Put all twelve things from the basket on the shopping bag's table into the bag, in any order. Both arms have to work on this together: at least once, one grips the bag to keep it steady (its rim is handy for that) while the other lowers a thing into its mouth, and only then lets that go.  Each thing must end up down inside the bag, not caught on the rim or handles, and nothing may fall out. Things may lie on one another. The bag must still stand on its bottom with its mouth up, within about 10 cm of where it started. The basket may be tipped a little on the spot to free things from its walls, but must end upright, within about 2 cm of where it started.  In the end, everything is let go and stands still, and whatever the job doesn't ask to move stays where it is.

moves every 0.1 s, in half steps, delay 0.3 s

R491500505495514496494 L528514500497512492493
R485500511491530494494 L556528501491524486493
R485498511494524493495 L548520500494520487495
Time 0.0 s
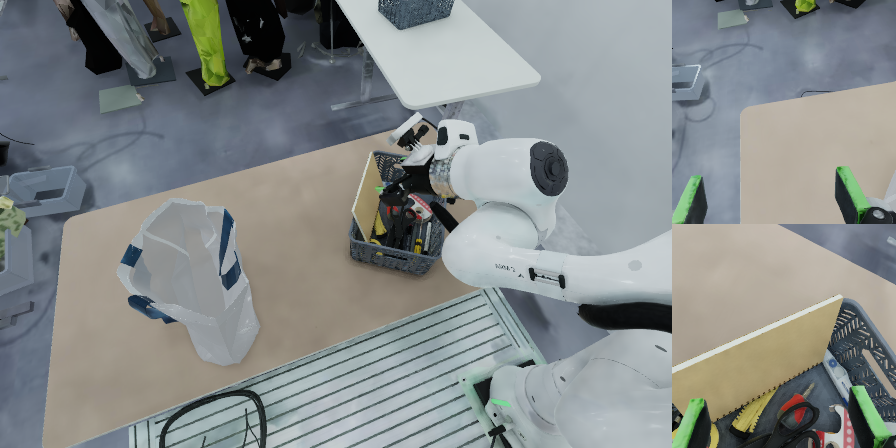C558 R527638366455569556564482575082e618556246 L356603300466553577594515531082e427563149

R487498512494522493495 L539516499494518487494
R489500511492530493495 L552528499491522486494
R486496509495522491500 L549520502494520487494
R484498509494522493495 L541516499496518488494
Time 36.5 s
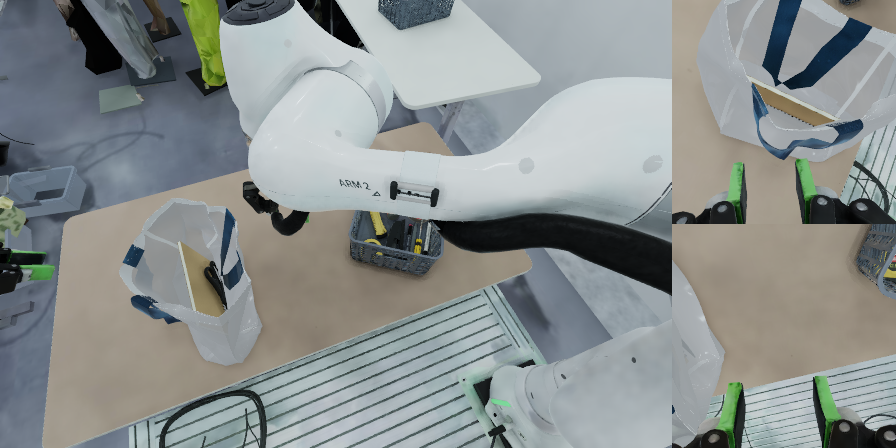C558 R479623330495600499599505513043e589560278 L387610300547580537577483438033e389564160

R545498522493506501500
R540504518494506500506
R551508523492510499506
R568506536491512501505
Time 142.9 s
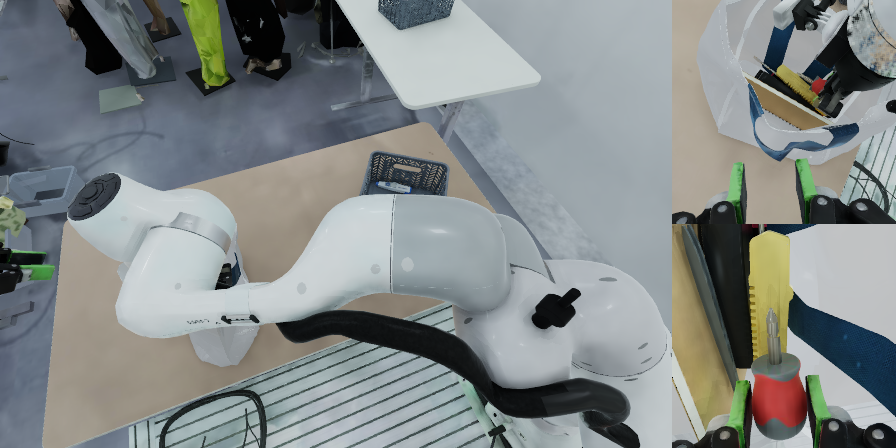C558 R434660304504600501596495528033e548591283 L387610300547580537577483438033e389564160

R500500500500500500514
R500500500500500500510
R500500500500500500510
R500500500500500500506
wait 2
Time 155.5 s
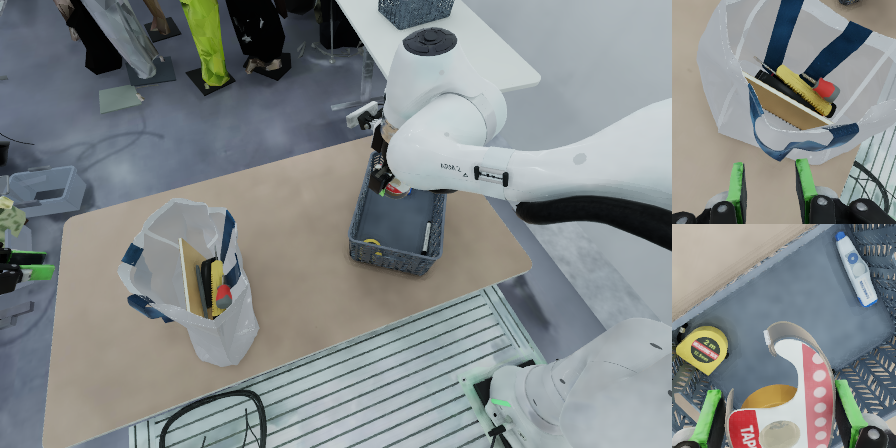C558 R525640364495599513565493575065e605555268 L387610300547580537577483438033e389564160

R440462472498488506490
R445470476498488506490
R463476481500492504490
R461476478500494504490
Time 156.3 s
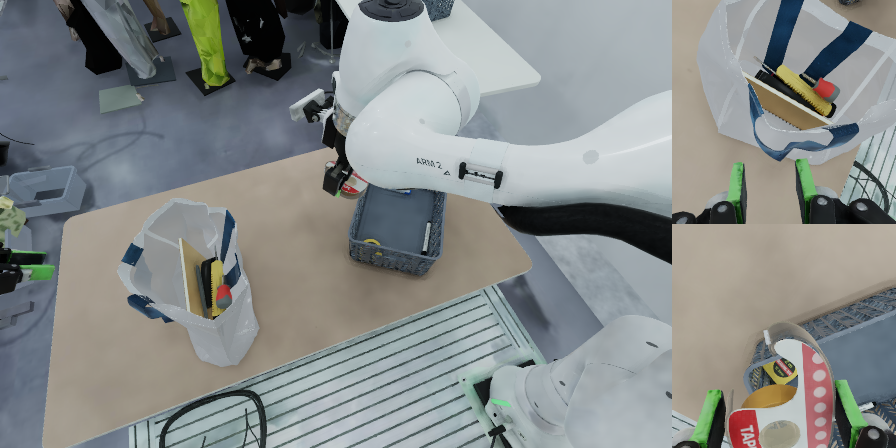C558 R498627352483598511552499585065e601556269 L387610300547580537577483438033e389564160

R450484475499494504490
R432484466500492504490
R456486480
R460490482501496503490
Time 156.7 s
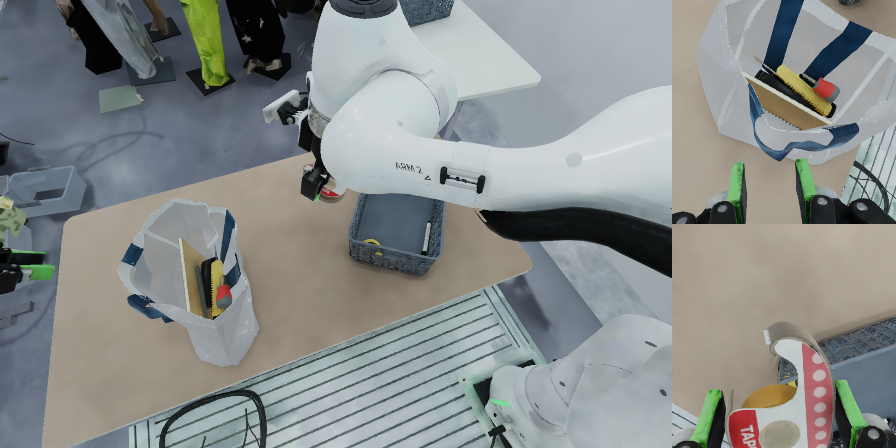C558 R487624347480597510548501588065e597557271 L387610300547580537577483438033e389564160

R450490475500494504490
R434492467500492504490
R460492482
R463490485499496502490
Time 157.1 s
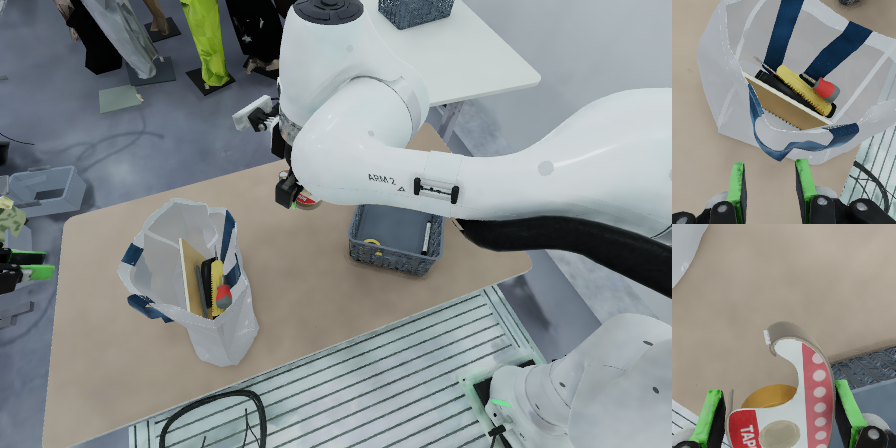C558 R476623342477597509544502590065e592558273 L387610300547580537577483438033e389564160

R451488476500494504490
R432492464500492504490
R455494478
R459490484501496503490
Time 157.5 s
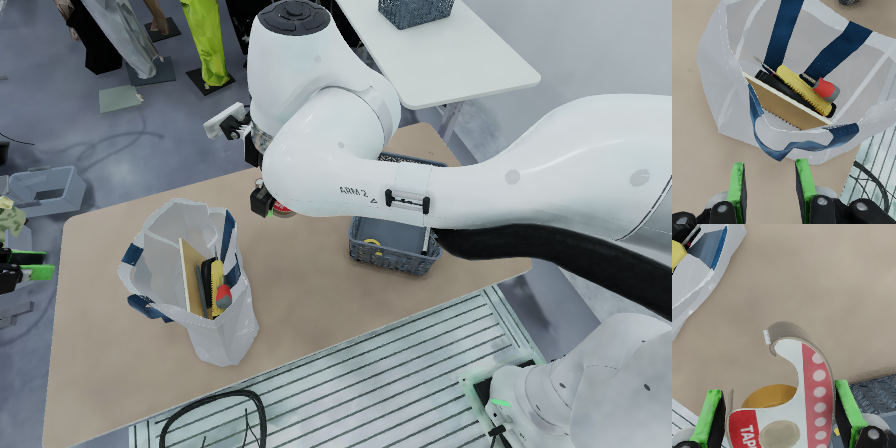C558 R465623337474596508540504591065e587560275 L387610300547580537577483438033e389564160

R451488478501494503490
R434492467500492504490
R456494480
R459490484501496503490
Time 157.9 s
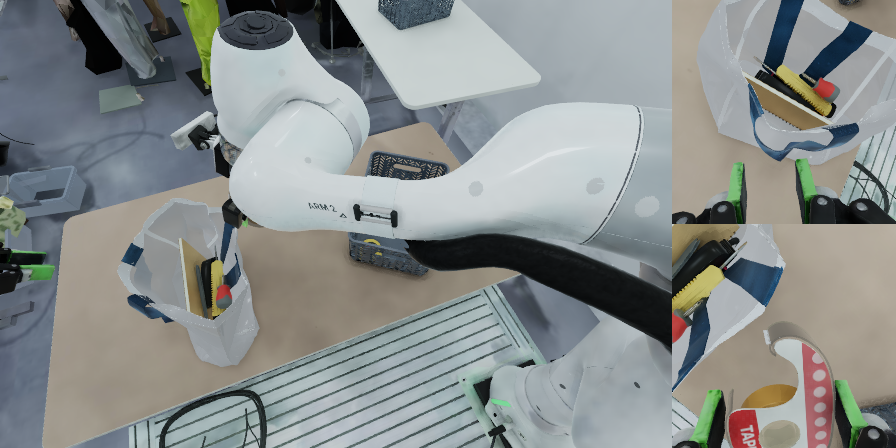C558 R454623332471595507537505593065e581563277 L387610300547580537577483438033e389564160

R451486476501494503490
R434492465501492503490
R460494482
R463494485501496503490
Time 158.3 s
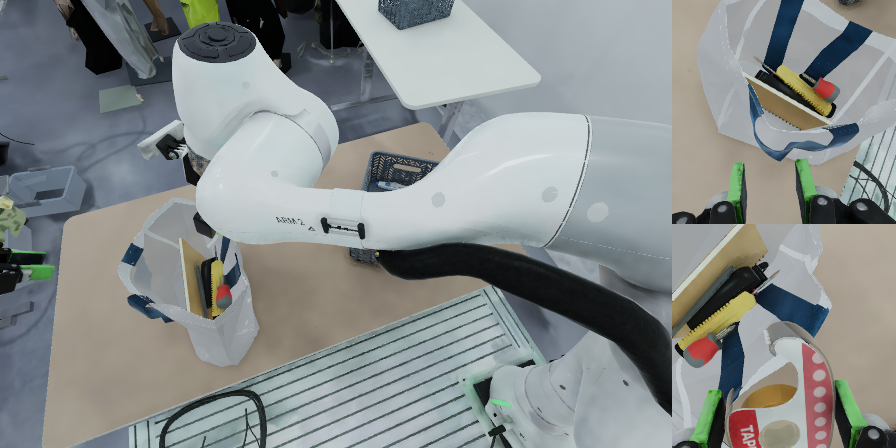C558 R443623327468595505532506594065e574567279 L387610300547580537577483438033e389564160

R453494477500492504490
R434500467500490504490
R455500482501494503490
R480520496
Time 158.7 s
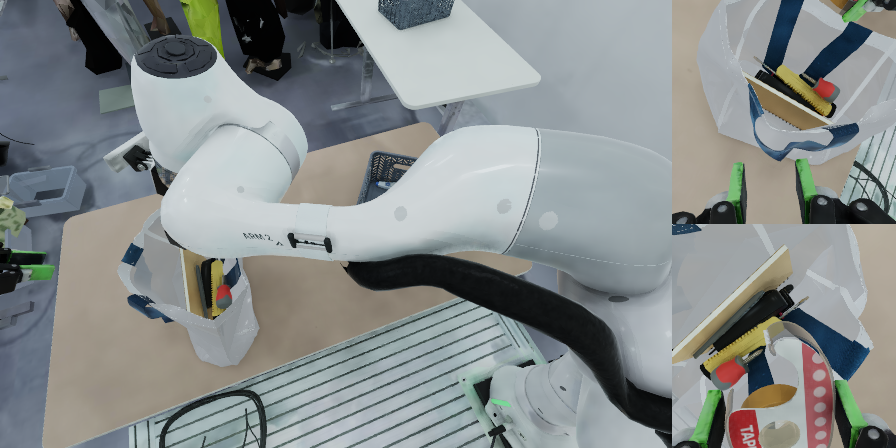C558 R433624323466594504528507596065e567572281 L387610300547580537577483438033e389564160

R492542499497500501490
R483564495
R488534497
R498528499499498502490
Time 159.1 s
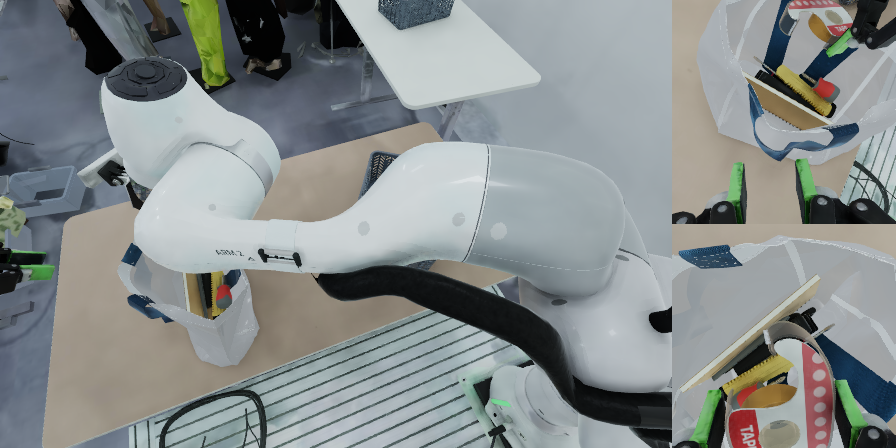C558 R425631320465593502526508596065e561576282 L387610300547580537577483438033e389564160

R504538500
R502564501497500501490
R497542501
R500524500497498503490
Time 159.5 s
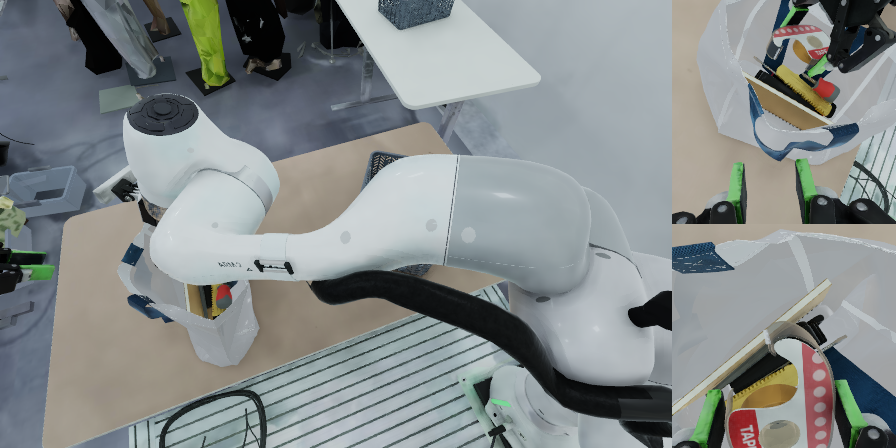C558 R424642321464593501526509596065e560578283 L387610300547580537577483438033e389564160

R503520499
R502526501
R498518499
R499510497
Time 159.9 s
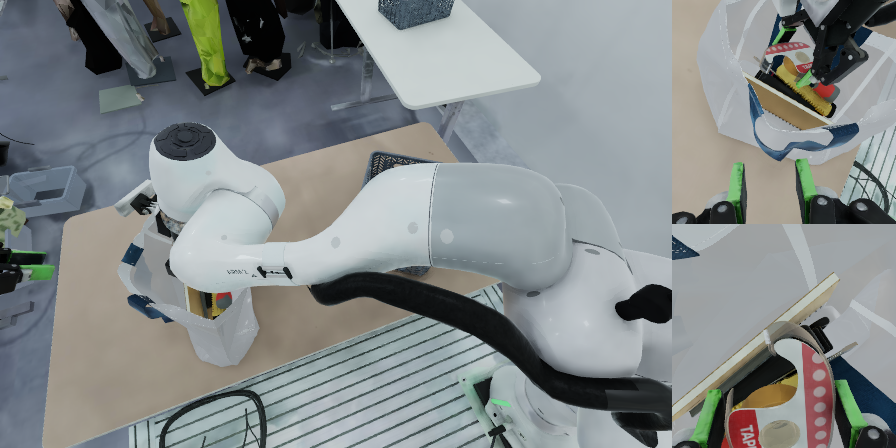C558 R423651321463593499526511596065e559579285 L387610300547580537577483438033e389564160

R501508498
R500506500
R500504500
R500504500499500502490
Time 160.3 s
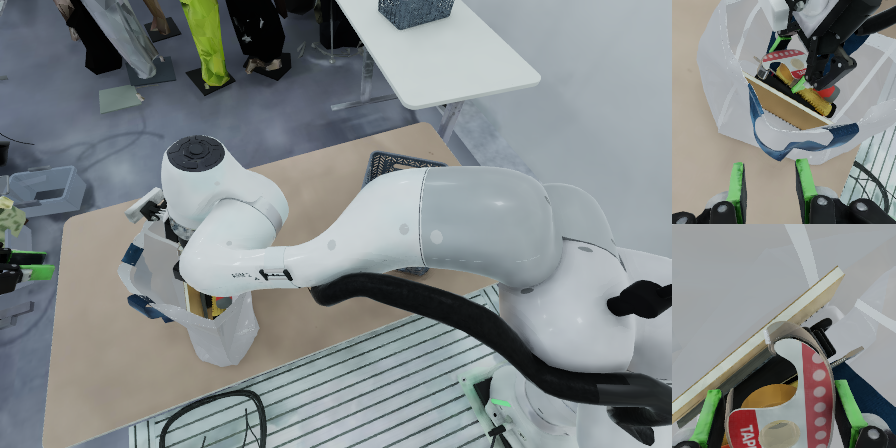C558 R423656321463593498525512596065e559580285 L387610300547580537577483438033e389564160

R500506500
R500502500
R501494498
R501492498
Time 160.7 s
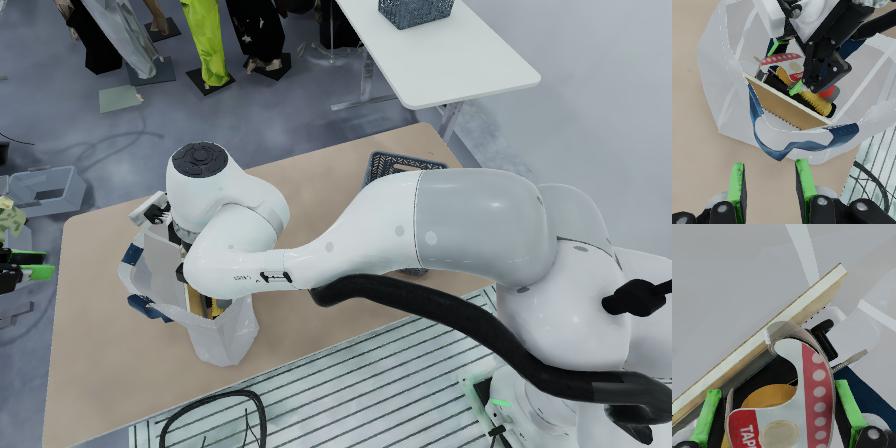C558 R423660322462593498526513596065e558580286 L387610300547580537577483438033e389564160

R501492498
R501492498
R501492498
R501492498
R501494498
hold
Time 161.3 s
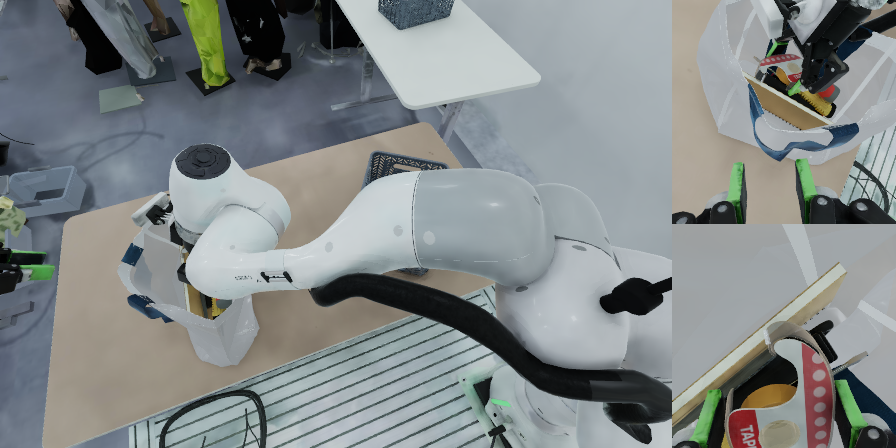C558 R423660322462592498525513596065e558580286 L387610300547580537577483438033e389564160

hold
hold
R500500500500500500514
R500500500500500500508
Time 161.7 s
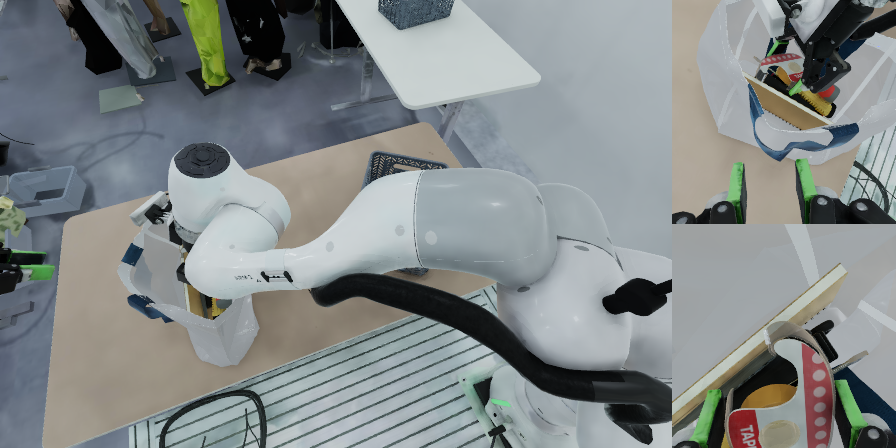C558 R423659321462592498525513596065e559580286 L387610300547580537577483438033e389564160

R500500500500500500508
hold
hold
hold
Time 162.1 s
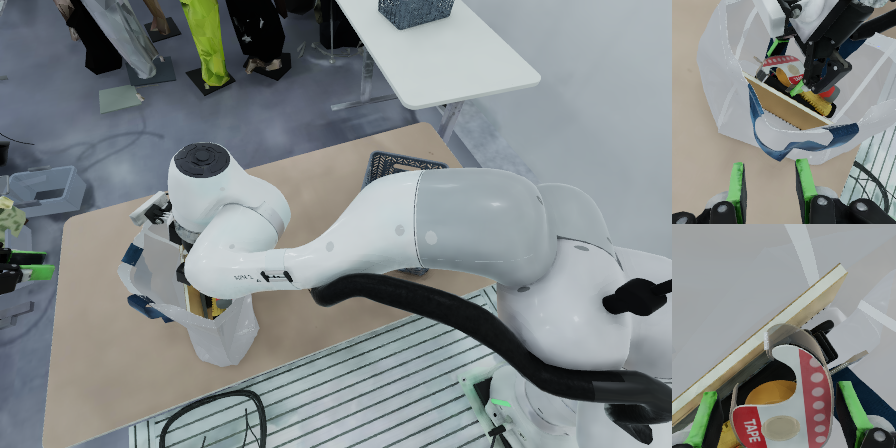C558 R423659321462592498525513596074e559580286 L387610300547580537577483438033e389564160

hold
hold
hold
hold
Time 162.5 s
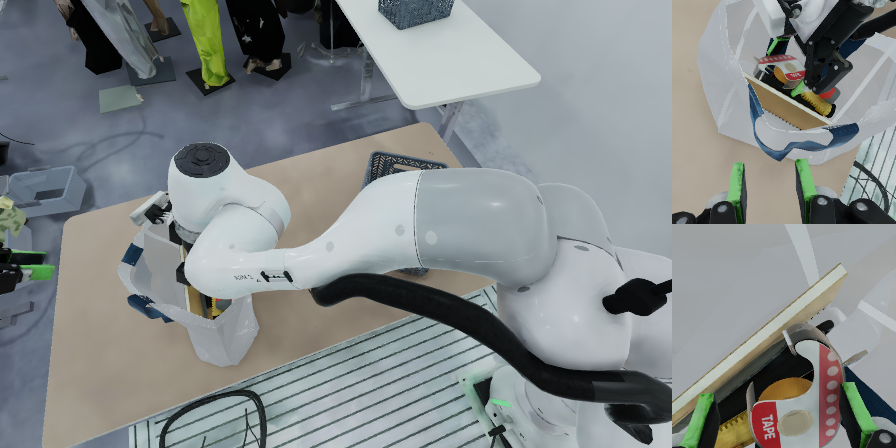C558 R423659321462592498525513596073e559580286 L387610300547580537577483438033e389564160

hold
R503454497503500499500
R505406493503500497500
R506378491506500496500
R505390493506500496500
R512408503506502496500
R524404505506502496500
R548436515502504494490
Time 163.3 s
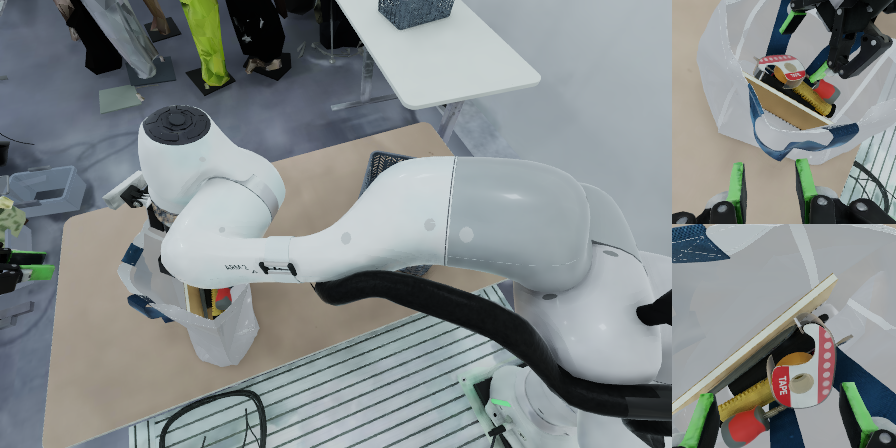C558 R424637320463593501525509596073e562576283 L387610300547580537577483438033e389564160

R562478523499504491490
R565506531497504490491
R536500517
R539496511500502496491
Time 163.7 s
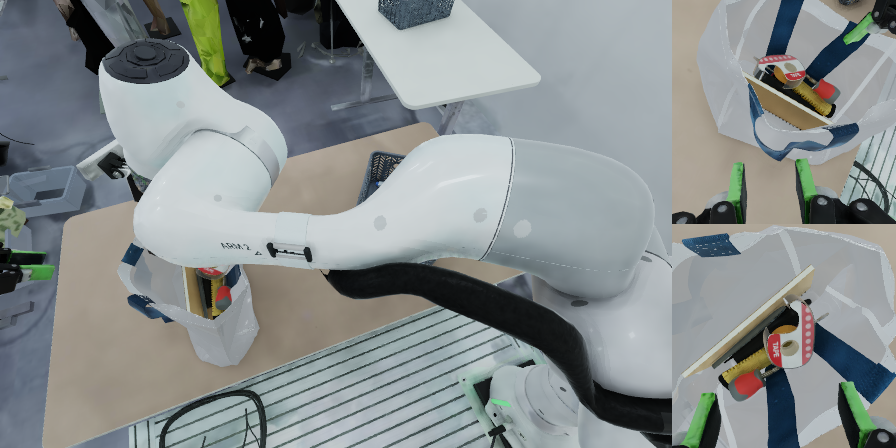C558 R433624322467595503527506596063e565573281 L387610300547580537577483438033e389564160

R553504519499504493491
R572504531499504493491
R545498516
R540502512500502496492
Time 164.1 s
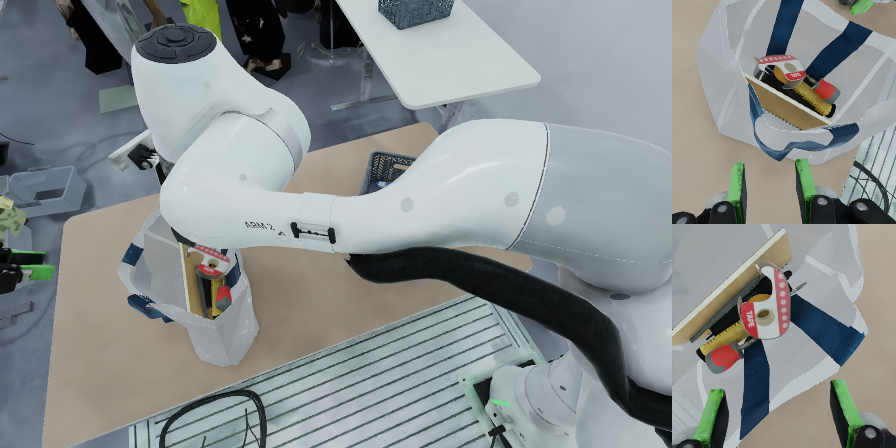C558 R443624327472596502530506595056e571569281 L387610300547580537577483438033e389564160

R550504520499504493492
R571502533499506491493
R543498515
R537502510500502496491
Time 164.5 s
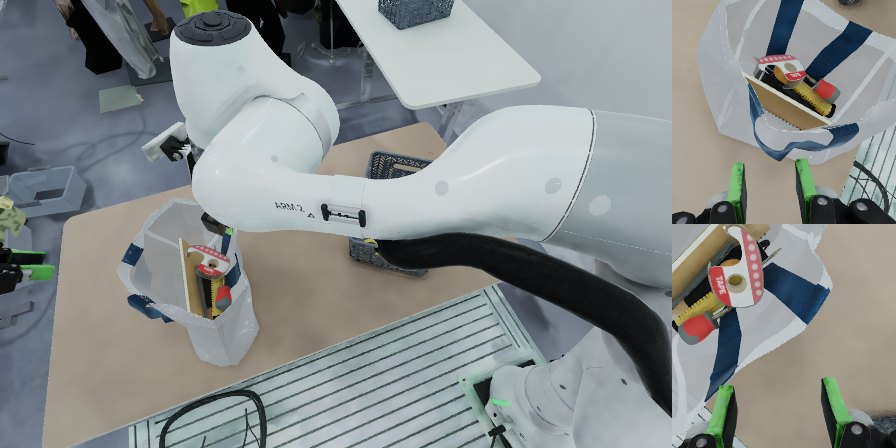C558 R454624331476597502532506595046e577565279 L387610300547580537577483438033e389564160

R548504519499502493491
R571500533499504493491
R545498516
R540502512500502496491
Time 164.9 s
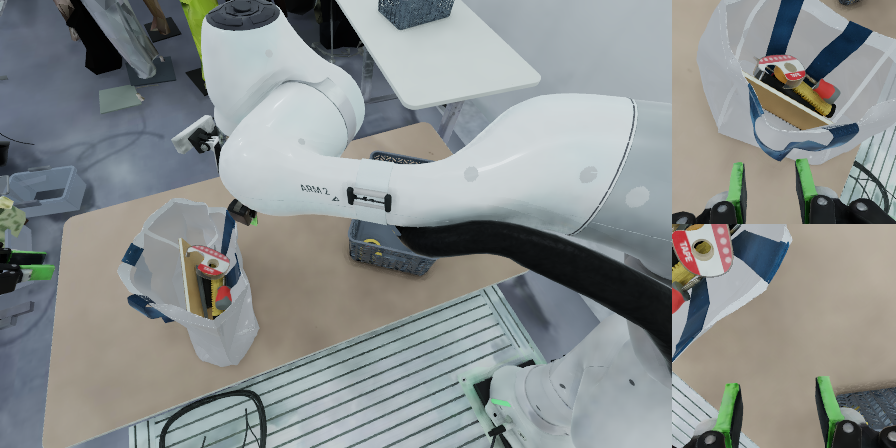C558 R465624335481598501534505594038e582563278 L387610300547580537577483438033e389564160

R550506520499504493491
R569500532499504491493
R545498518
R540502512500502496492
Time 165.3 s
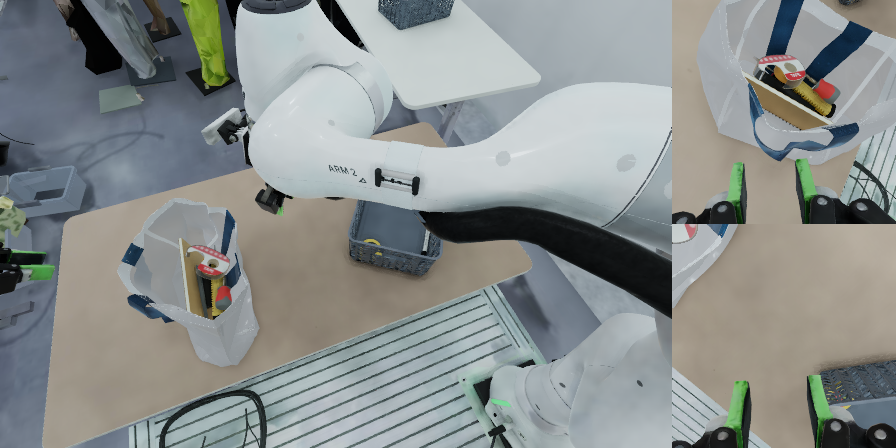C558 R474624338484599501536505593031e586561277 L387610300547580537577483438033e389564160

R554504522499504493492
R573500534499504491493
R541498516
R536506512500502496490
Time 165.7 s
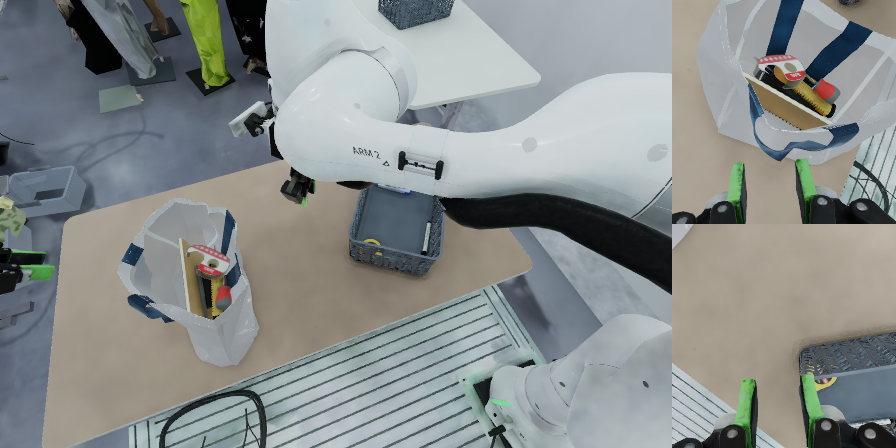C558 R487624344490599500538504592020e590559276 L387610300547580537577483438033e389564160

R550510520500504494490
R573508534499504491492
R545502518500502494500
R539510516500502494491
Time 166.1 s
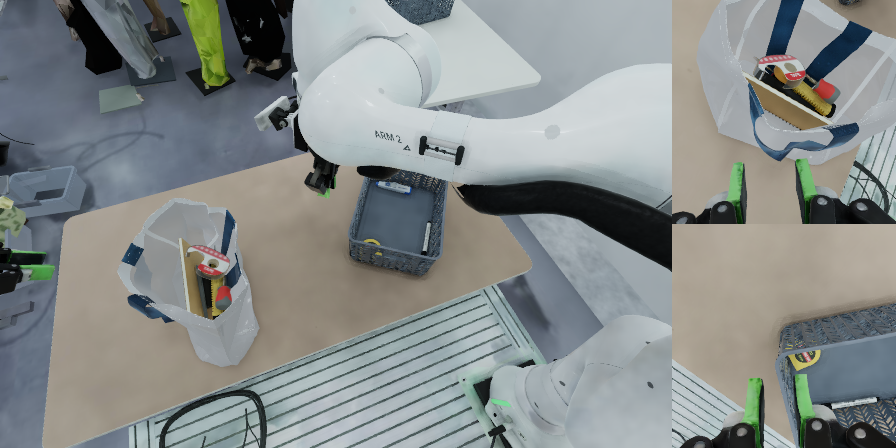C558 R495624347493600499540504592014e593558275 L387610300547580537577483438033e389564160

R552518521499504491491
R571522528499504491493
R540510518
R533516513501502496500
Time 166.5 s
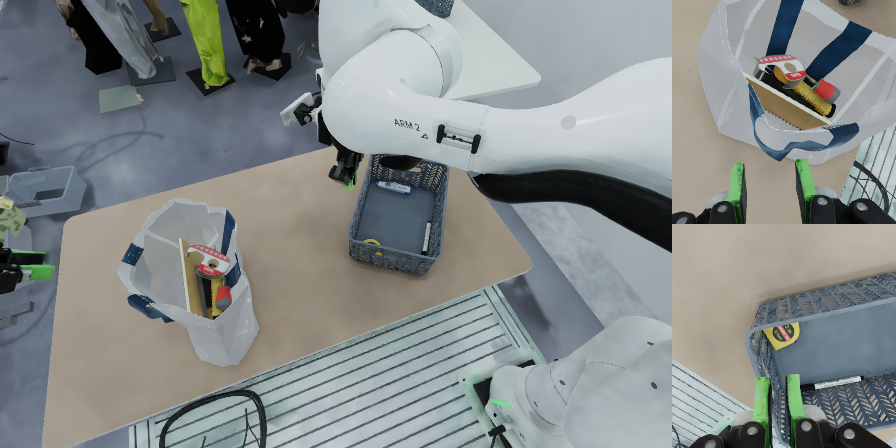C558 R508626352499600498543503590000e596557274 L387610300547580537577483438033e389564160

R546526520500504494500
R564536528499504491499
R538520518
R532522513500502496499
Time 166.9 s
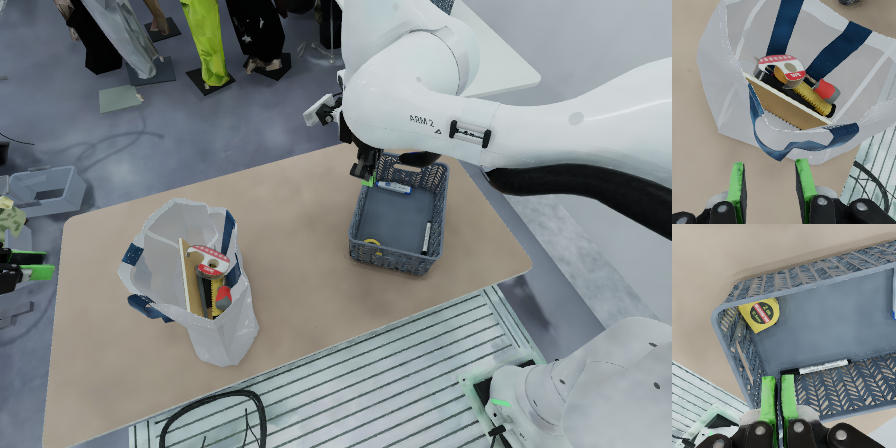C558 R518630356503600497544502590001e598557274 L387610300547580537577483438033e389564160

R545532518500504494499
R560546526499504491499
R532528517
R527528513502502494499
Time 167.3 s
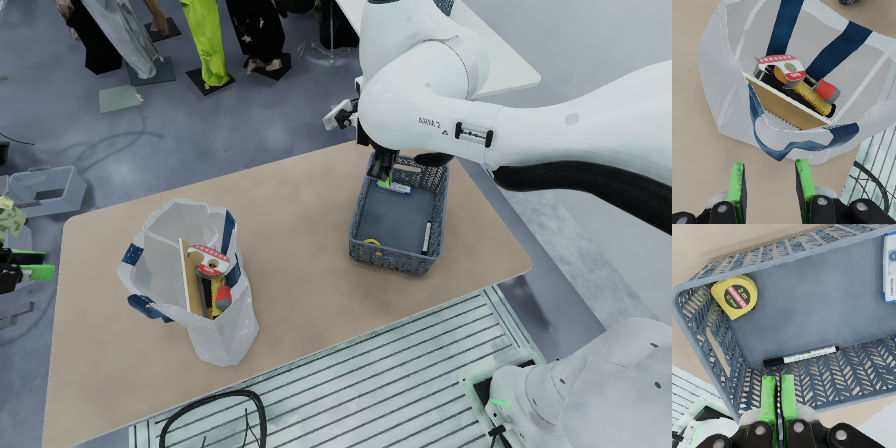C558 R528636359508600495546501589001e600557274 L387610300547580537577483438033e389564160

R537538519500502494499
R552554525501504492499
R529532518
R525528512501502496499
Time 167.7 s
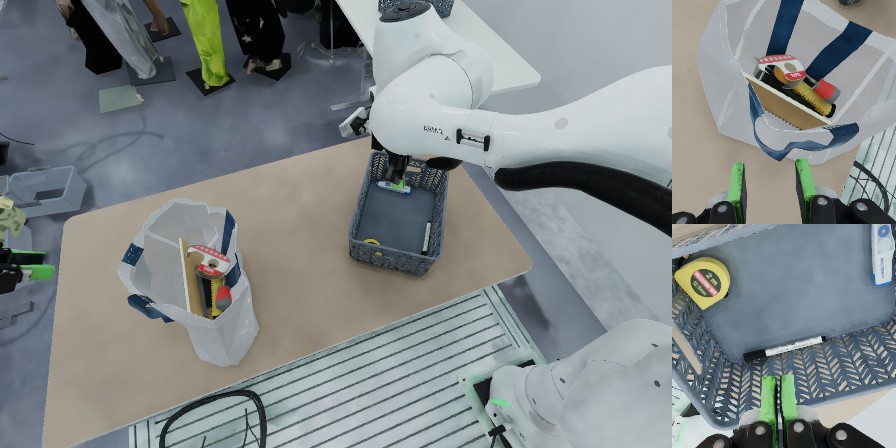C558 R536643362512599494548499588001e600557275 L387610300547580537577483438033e389564160

R537536515500502494499
R551550523499502493499
R529534518500502496499
R520522515501502496499
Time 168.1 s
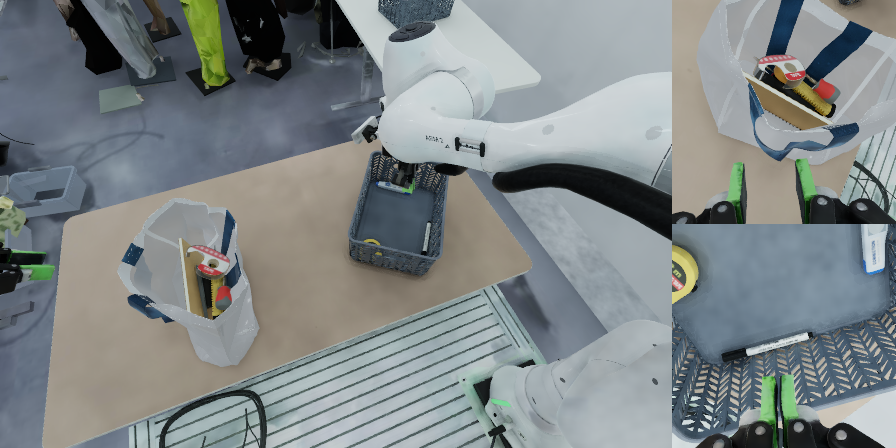C558 R543649365515599494549498587001e600557276 L387610300547580537577483438033e389564160

R521520513501502496499
R525528512500502496499
R519522512
R511514509
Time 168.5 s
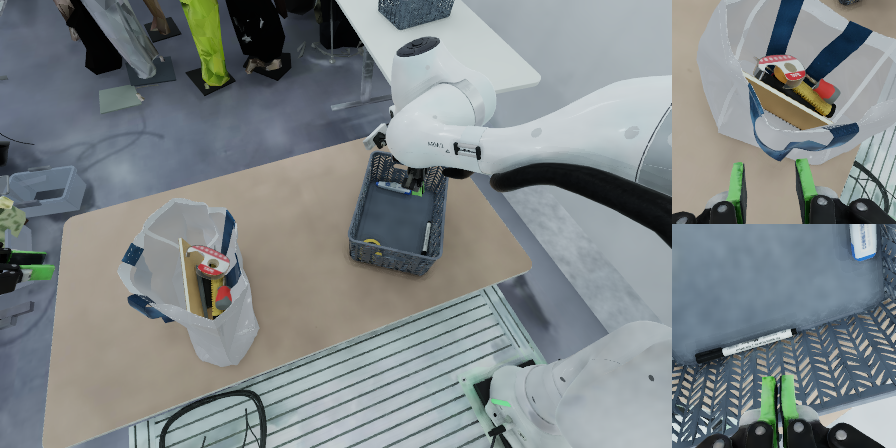C558 R550657368518598492551497586001e600558278 L387610300547580537577483438033e389564160

R511512509503500497499
R512512507
R510512508
R510512508501502498499
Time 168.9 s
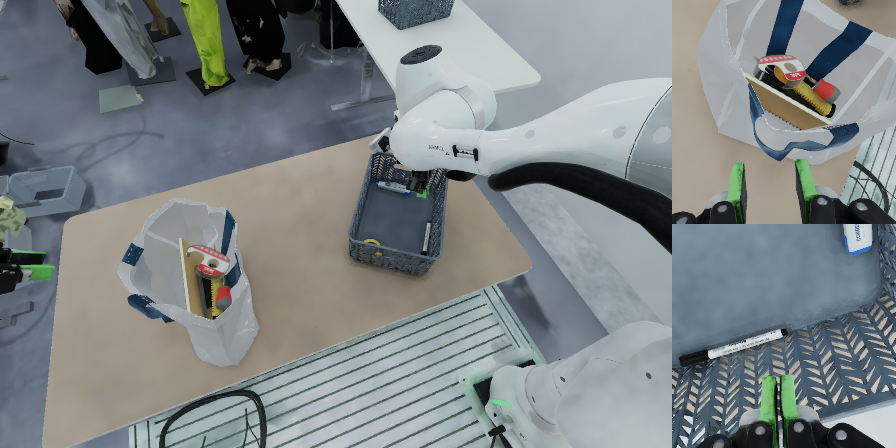C558 R554660370520598492551497586001e600558279 L387610300547580537577483438033e389564160

R511512509
R506508507
R500502504
hold
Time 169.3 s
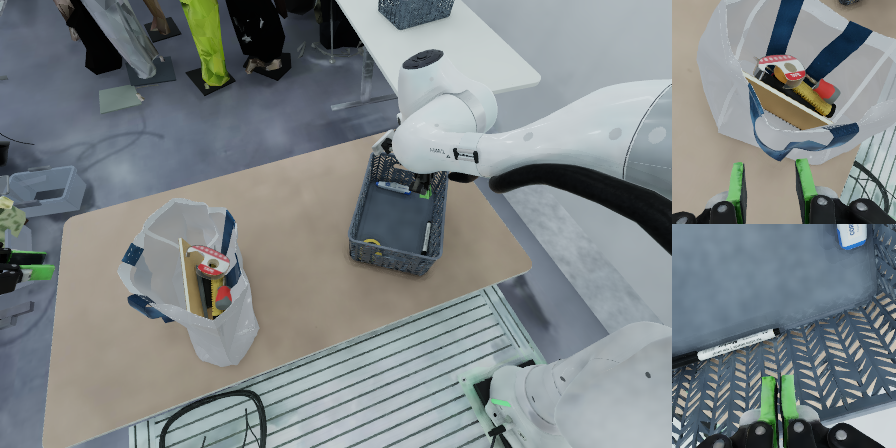C558 R556662370521597491552496585001e600558280 L387610300547580537577483438033e389564160

hold
hold
hold
R504532500
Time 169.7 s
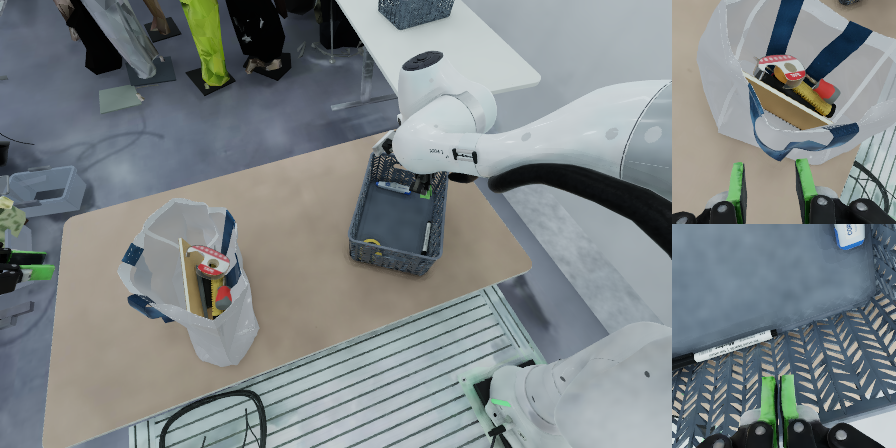C558 R556663371521597492552496586001e599558280 L387610300547580537577483438033e389564160

R510560497
R513580499
R511572500
R510566497
R508548497
